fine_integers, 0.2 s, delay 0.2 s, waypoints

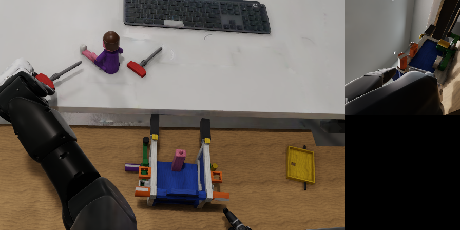R 304 -41 -43, 73 49 47, 55 0 -84, 22, tips -22 93 166, -23 137 174, -27 102 120, -46 104 116, -64 103 111. L 550 373 35, 41 -38 -83, 68 73 0, 50, tips -6 82 166, -6 149 177, 7 99 121, 26 105 118, 44 109 116. Camera 8 192 713, 57 -13 -81, -2 -99 14
30364,-4101,-4327,-10879,3741,-11550,2220,-2169,9279,16617,-2287,13685,17431,-2697,10190,12040,-4558,10408,11589,-6388,10252,11107,55048,37293,3470,9478,23958,-2839,5003,-616,8247,16621,-564,14939,17663,656,9920,12145,2571,10548,11808,4427,10860,11562

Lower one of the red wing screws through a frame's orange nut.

30362,-4153,-4299,-10950,3732,-11494,2817,-2167,9331,16598,-2284,13651,17421,-2697,10190,12039,-4558,10408,11589,-6388,10252,11107,55249,37416,4233,9445,23937,-2819,0,-616,8244,16621,-564,14940,17663,658,9918,12153,2571,10548,11807,4429,10858,11570
